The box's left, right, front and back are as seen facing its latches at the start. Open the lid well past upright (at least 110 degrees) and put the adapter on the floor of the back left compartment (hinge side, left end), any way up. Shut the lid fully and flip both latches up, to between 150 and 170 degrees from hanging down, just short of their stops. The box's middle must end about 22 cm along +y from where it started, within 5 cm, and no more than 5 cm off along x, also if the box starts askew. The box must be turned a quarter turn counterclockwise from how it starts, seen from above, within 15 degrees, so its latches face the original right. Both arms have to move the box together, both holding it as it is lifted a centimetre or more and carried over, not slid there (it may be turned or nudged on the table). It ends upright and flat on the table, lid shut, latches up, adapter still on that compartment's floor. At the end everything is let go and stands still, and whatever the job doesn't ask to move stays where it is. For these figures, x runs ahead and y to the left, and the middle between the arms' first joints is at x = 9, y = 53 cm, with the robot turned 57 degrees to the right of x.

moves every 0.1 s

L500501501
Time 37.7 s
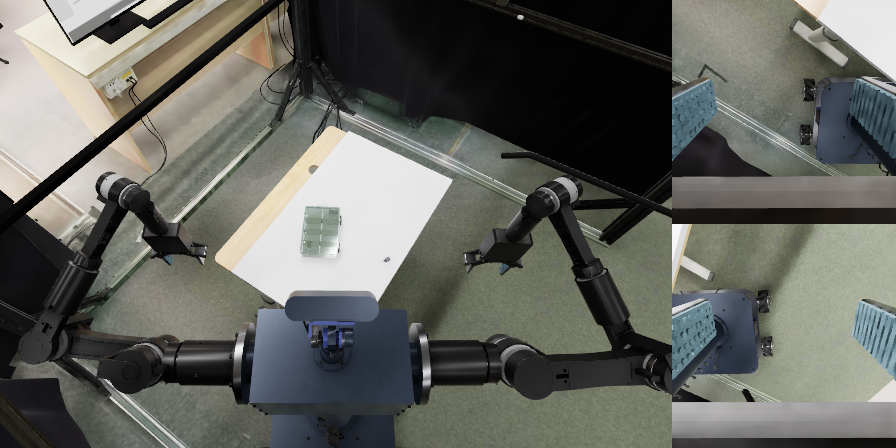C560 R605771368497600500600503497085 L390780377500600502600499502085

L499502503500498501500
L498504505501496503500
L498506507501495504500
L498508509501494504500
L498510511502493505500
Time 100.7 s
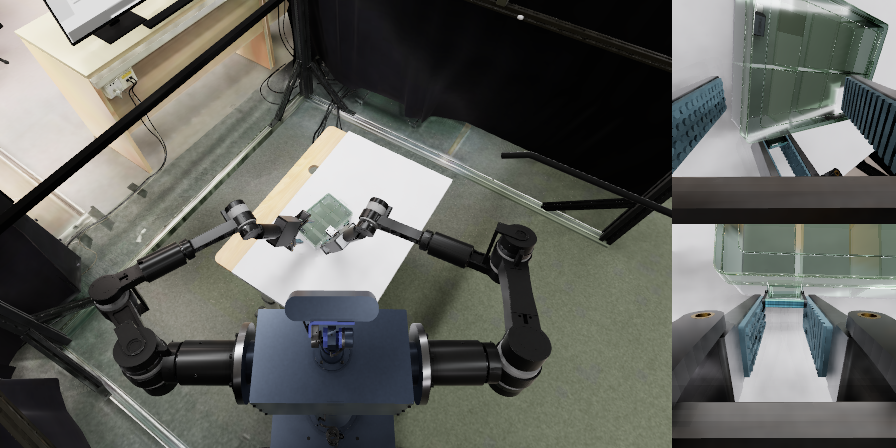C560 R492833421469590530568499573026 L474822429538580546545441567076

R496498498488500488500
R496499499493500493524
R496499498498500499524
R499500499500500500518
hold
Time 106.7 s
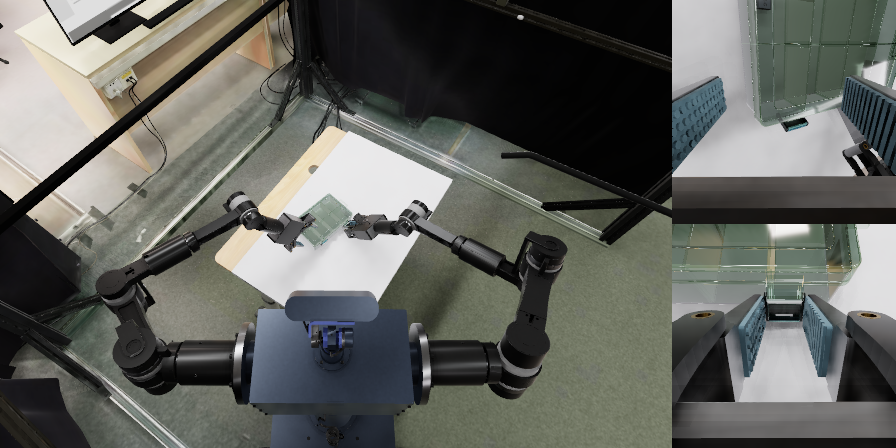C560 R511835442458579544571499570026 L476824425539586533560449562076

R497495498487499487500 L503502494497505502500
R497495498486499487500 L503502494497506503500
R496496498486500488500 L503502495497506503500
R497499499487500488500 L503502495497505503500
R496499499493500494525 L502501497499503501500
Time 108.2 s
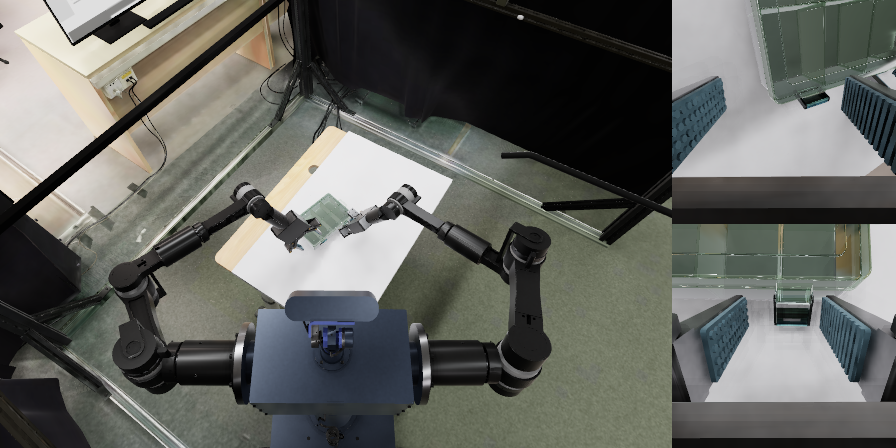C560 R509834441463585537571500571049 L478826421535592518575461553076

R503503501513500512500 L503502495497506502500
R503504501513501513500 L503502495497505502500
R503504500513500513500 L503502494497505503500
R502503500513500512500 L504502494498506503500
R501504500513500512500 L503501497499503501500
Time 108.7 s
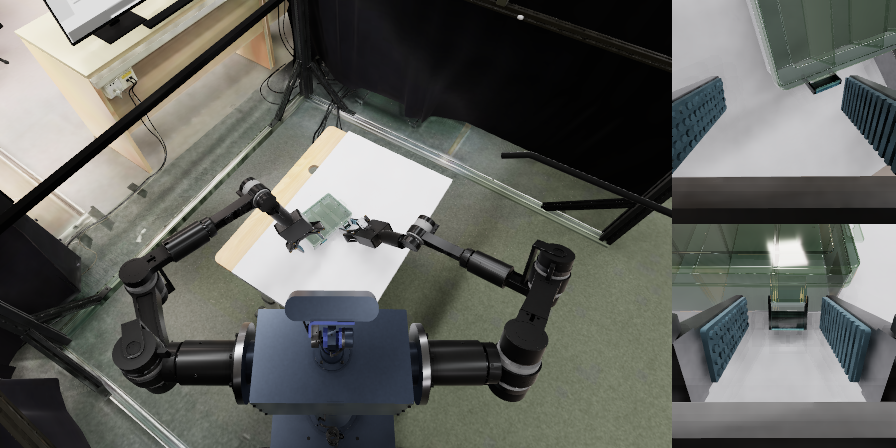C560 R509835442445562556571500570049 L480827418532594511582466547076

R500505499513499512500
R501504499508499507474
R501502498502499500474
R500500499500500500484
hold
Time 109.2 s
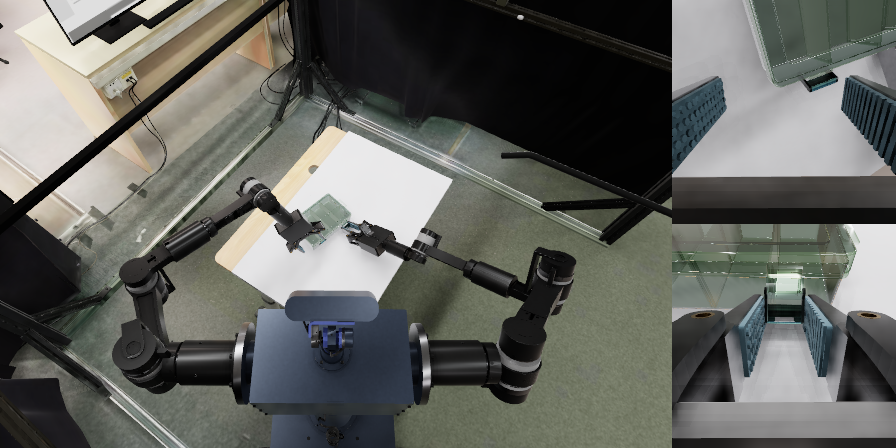C560 R509836442440552561571500571026 L480827418533594511582466547076

hold
hold
R501498500494500494500
R501496501488500488500
R500494500486501488500
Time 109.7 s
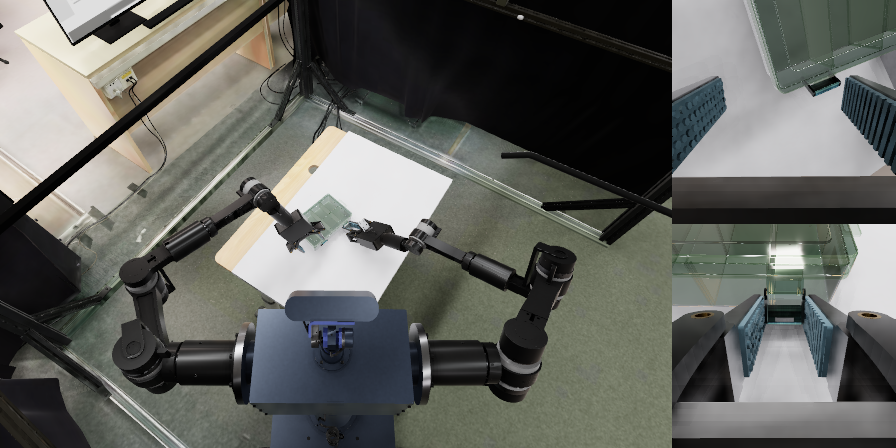C560 R511836441447565554571499571026 L480827418533594511582466547076

R499494499487501488500
R499494500487500488500
R498494499487500488500
R498494499487500488500
R497494499487500487500
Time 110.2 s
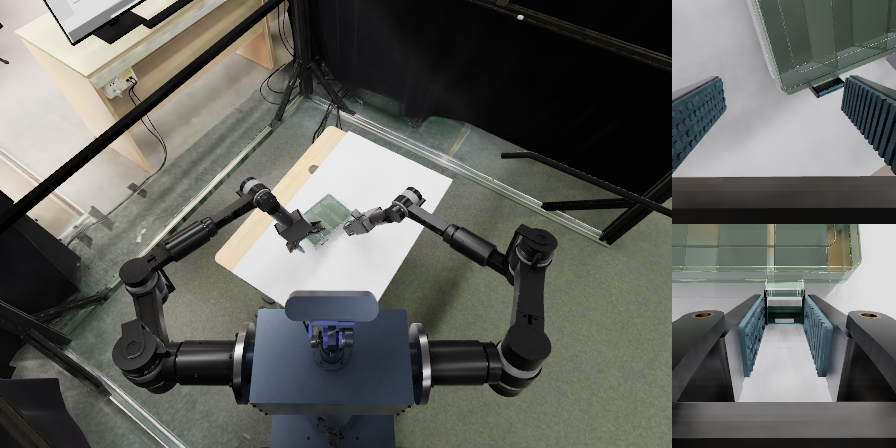C560 R512834441466587535571499570026 L480827418533594511582466547076

R497497500487500487500
R498499500487500488500
R498499500493501494524
R497499499499501499524
R499500500500500500518
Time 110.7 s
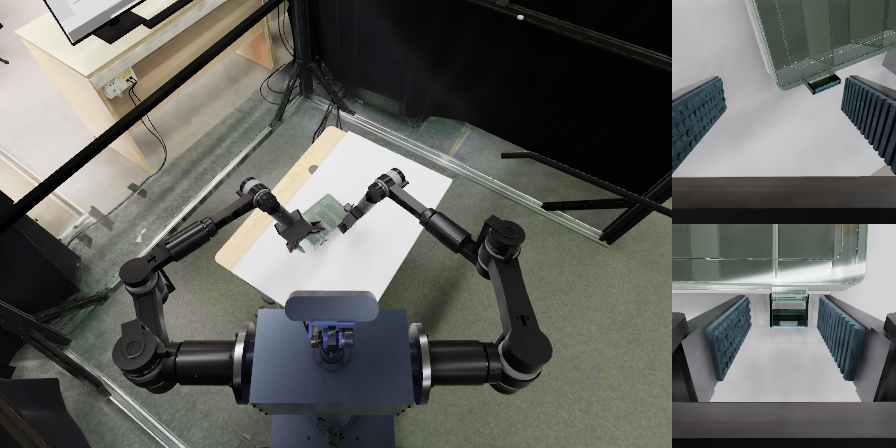C560 R510833441478595522571500571047 L480827418533594511582466547076

hold
hold
hold
hold
R501501499504500504500
R502502498507500507500
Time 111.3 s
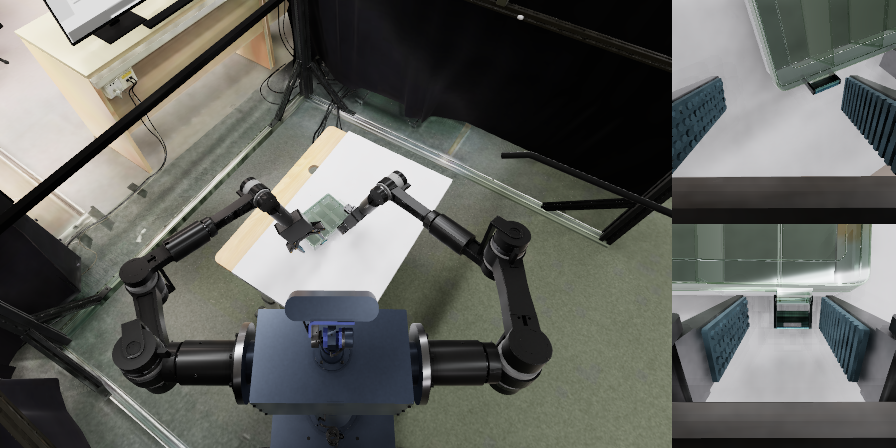C560 R510833440474593526571500571049 L480827418533594511582466547076

R505503499507500507500
R504502500505500505500
R503502499506500505500
R502502499507500506500
R504502499507500506500
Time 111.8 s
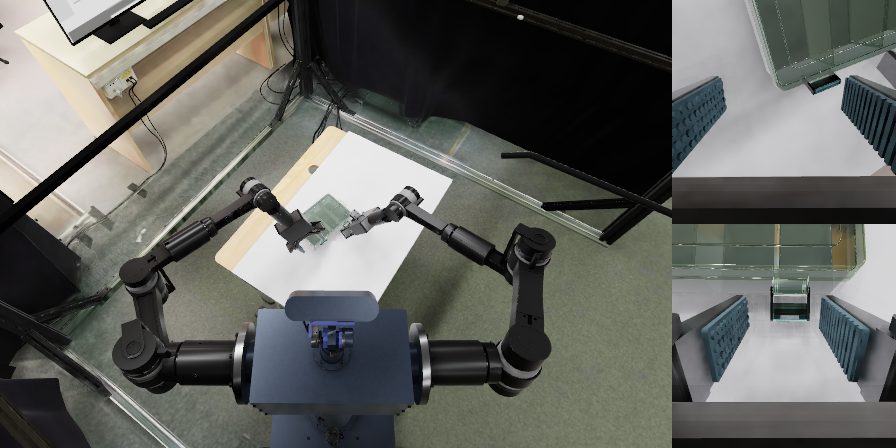C560 R511834440464586537571500571049 L480827418533594511582466547076

R503502500506500506500
R503502500505500505500
R503501499505500505500
R502502499506500505500
R503502499506500506500
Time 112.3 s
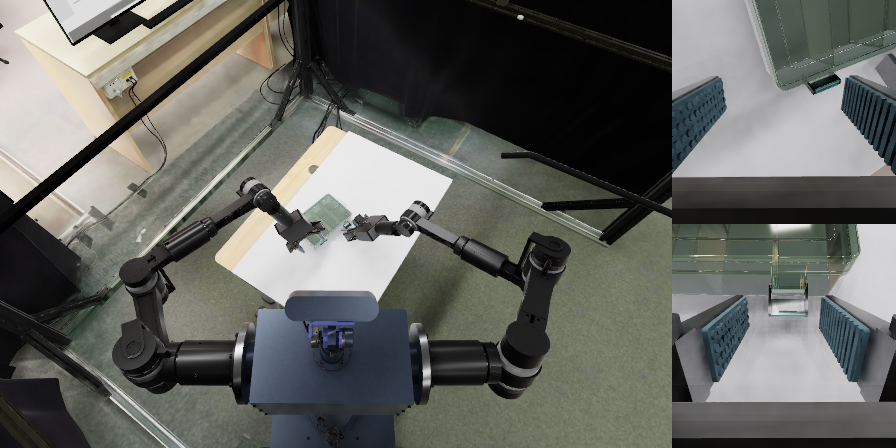C560 R512834440455577546571500571049 L480827418533594511582466547076

R502502499505500505500
R503502500504500504500
R502501499505500505500
R502502499506501506500
R503502499506500505500
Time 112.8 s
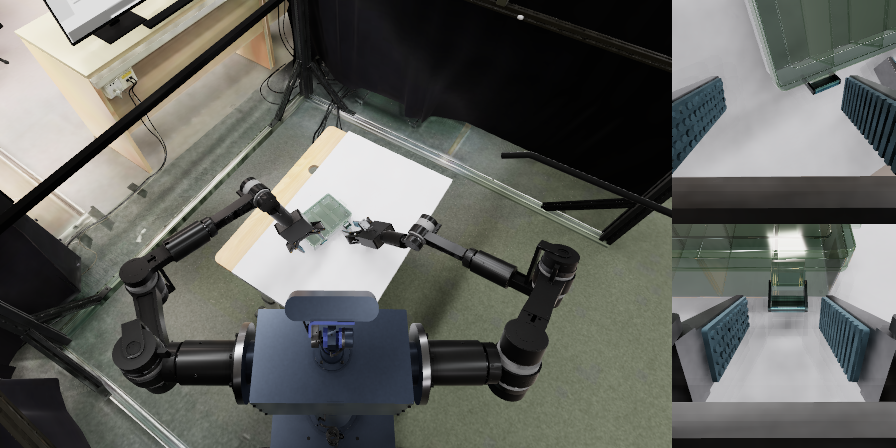C560 R512835439448567553571500570049 L480827418533594511582466547076

R503502499505499504500
R501501499
R501501500
hold
hold
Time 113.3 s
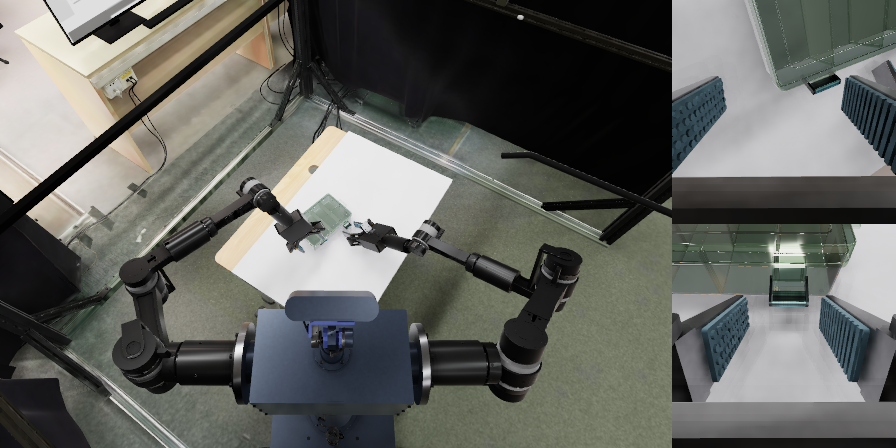C560 R512835439445563555570500571049 L480827418533594511582466547076

hold
R499502506506501505500
R497503511511501511500
R498504505507500507500
R500503500502499501475
R500501500501499499475
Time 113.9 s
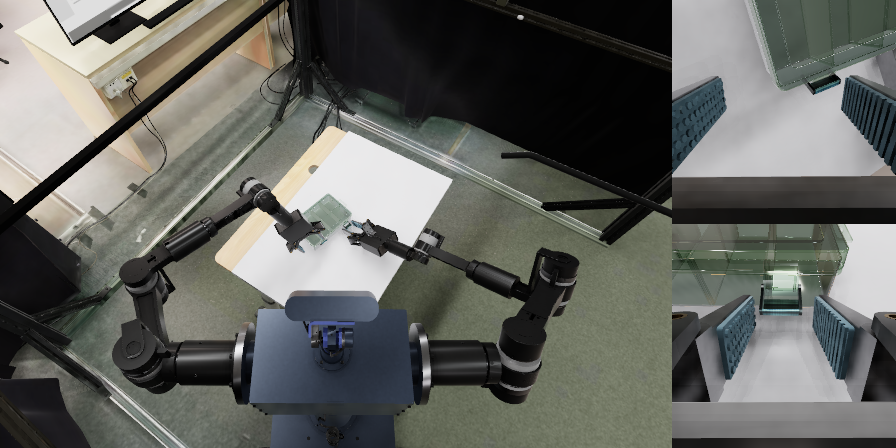C560 R511836441440552561571500570033 L480827418533594511582466547076

R500500500500500500484
hold
hold
hold
R499497500494500494500
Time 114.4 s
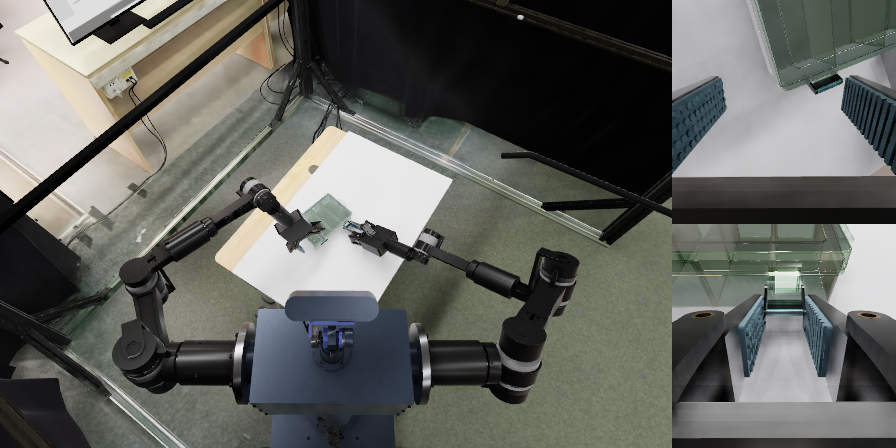C560 R512836442441554560571499571026 L480827418533594511582466547076

R498495499488500489500
R499493499486501489500
R499492499487501488500
R498494499487500488500
R498493500487500488500
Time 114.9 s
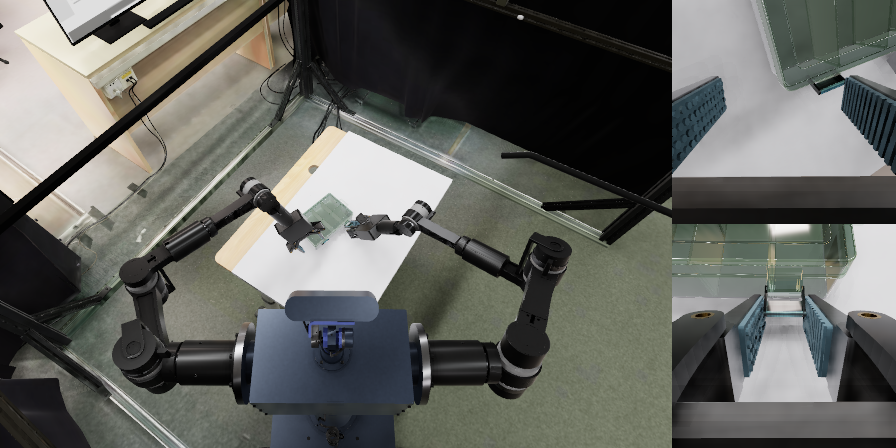C560 R513834441458579544571499570026 L480827418533594511582466547076

R498493500486500488500
R497494500486500487500
R496496499487500487500
R495498498487500488500
R495499498493500494524
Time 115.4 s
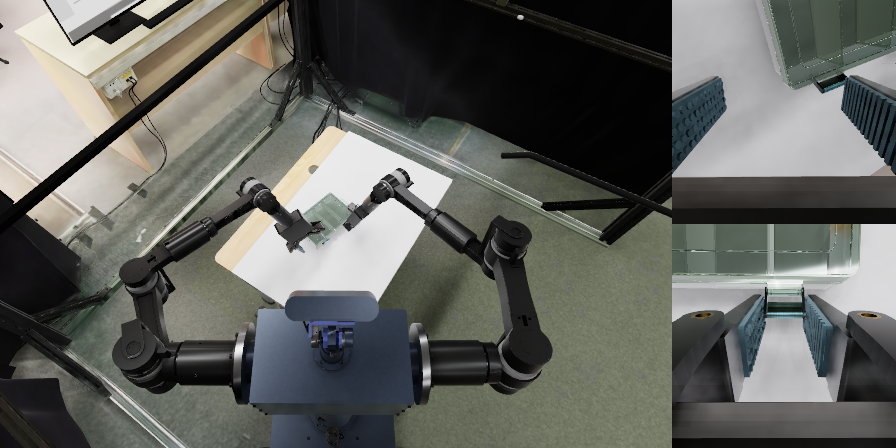C560 R513833441478595523571499571029 L480827418533594511582466547076

R494498498499500499524
R499500500500500500518
hold
hold
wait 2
R499502502505500506500
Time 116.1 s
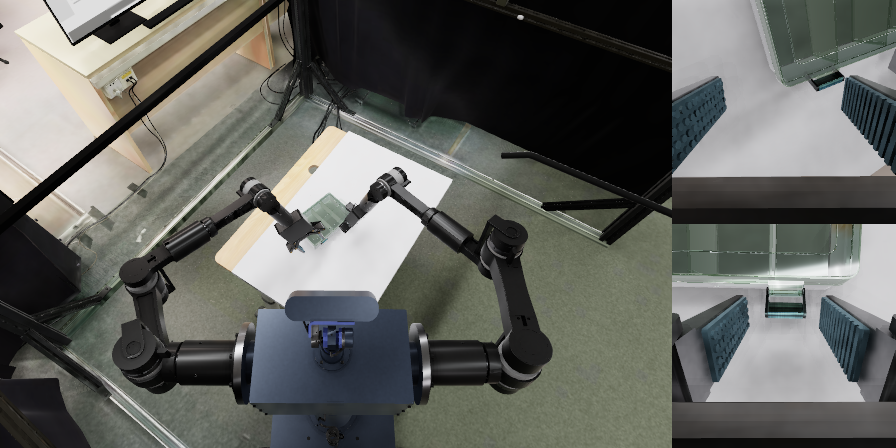C560 R511832441477594524571500571049 L480827418533594511582466547076

R499503504511500512500
R503504502513500513500
R504504501513501512500
R504503500513500512500
R503503500513500513500
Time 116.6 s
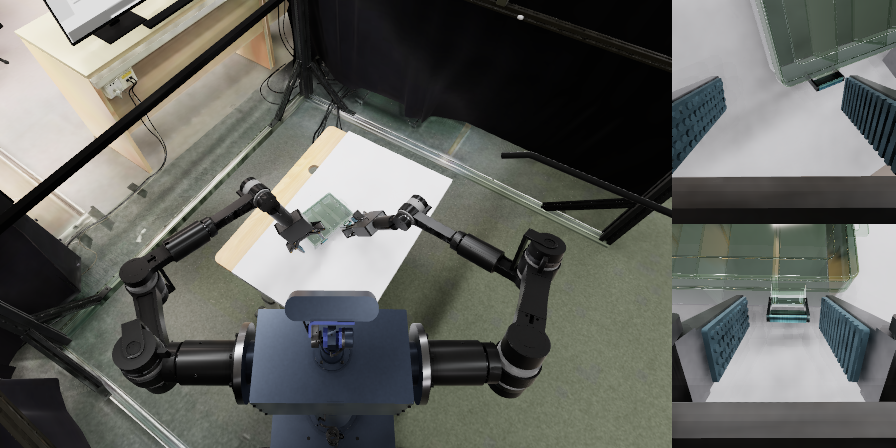C560 R511833442455577545571500571049 L480827418533594511582466547076

R503504500513501513500
R502504499513500512500
R502504499513500512500
R502505500513500512500
R501504499508499506475
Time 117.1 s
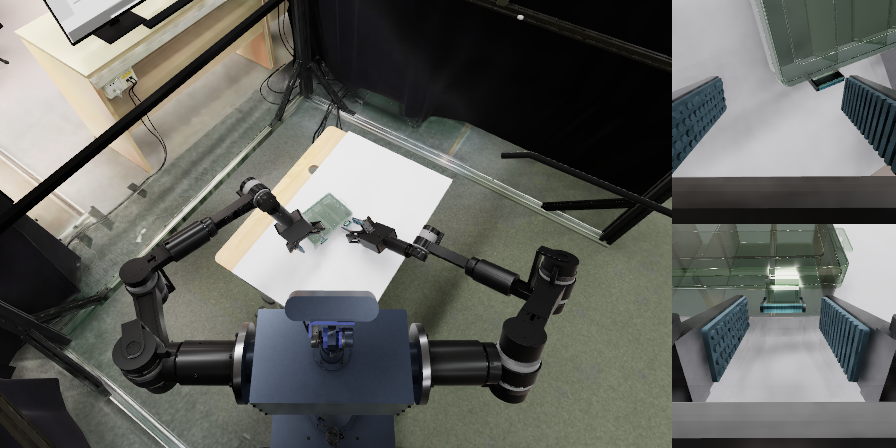C560 R511835442441553561572500570044 L480827418533594511582466547076

R501503498503498500475
R500500500500500500484
hold
hold
hold
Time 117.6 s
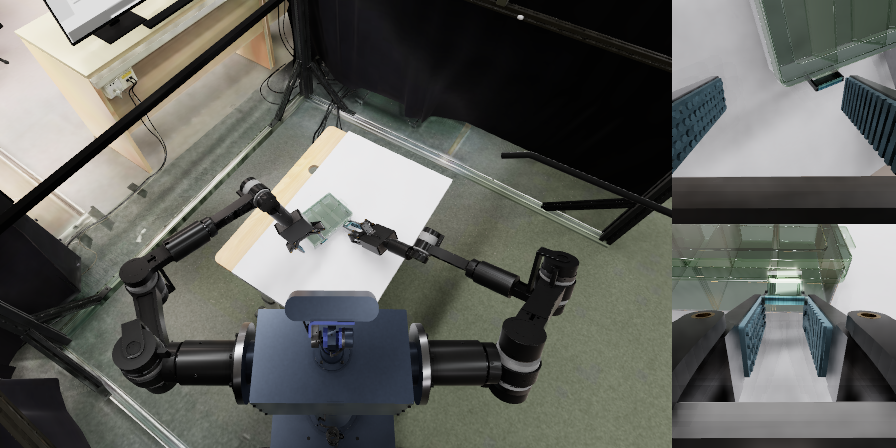C560 R511835442440552561571499570026 L480827418533594511582466547076

R501498501494500495500
R501496501489500489500
R499494500486501488500
R499494500486501488500
R498494500487500488500
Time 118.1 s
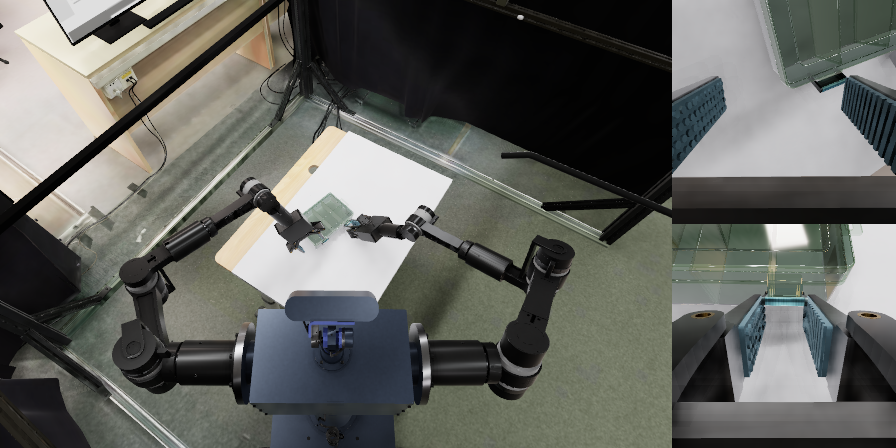C560 R512834442454575547571499570026 L480827418533594511582466547076

R498494500487500487500
R497494500487500487500
R496494500487500488500
R496497499487500488500
R496499499487500487500
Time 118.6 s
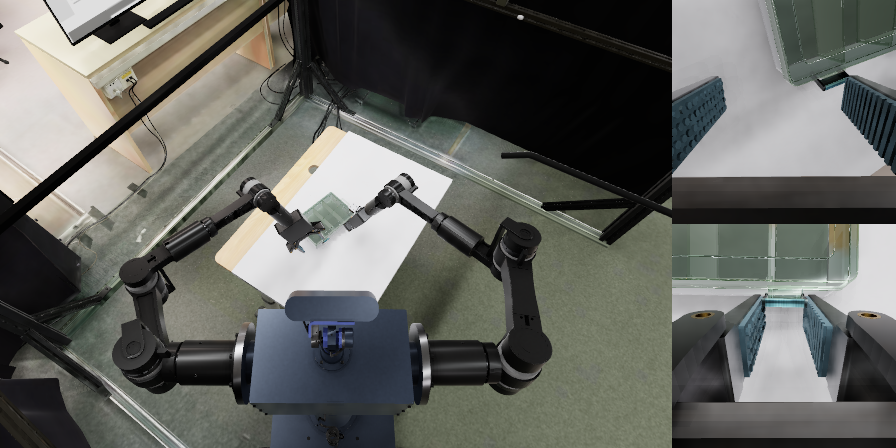C560 R513833443475593526571499570026 L480827418533594511582466547076

R496499498492499493525
R495498498498499499524
R500500500500500500518
hold
hold
